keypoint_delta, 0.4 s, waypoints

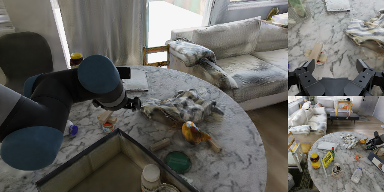R -81 417 515, 4 80 60, 100 0 -7, 85. Camera 572, 0 58 81, 100 0 0

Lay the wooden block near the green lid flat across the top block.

R655533453434483461428482556
